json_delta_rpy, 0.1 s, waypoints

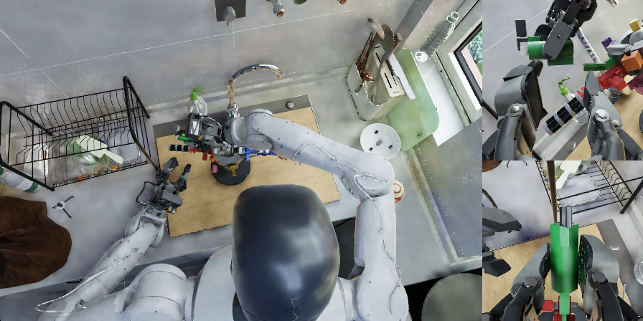R 452 231 273, 6 91 -42, 100 -7 0, 25. L 378 248 244, 82 -48 32, -24 -79 -57, 36. Camera 50 48 1243, 32 1 -95, 1 -100 -1

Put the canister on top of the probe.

{"right": {"position": {"x": 0.2, "y": 0.0, "z": -8.1}, "rotation": {"roll": -0.2, "pitch": 0.3, "yaw": -0.2}, "grip": 0.00}, "left": {"position": {"x": -0.3, "y": -0.2, "z": 0.5}, "rotation": {"roll": 0.0, "pitch": -0.1, "yaw": 0.2}}}
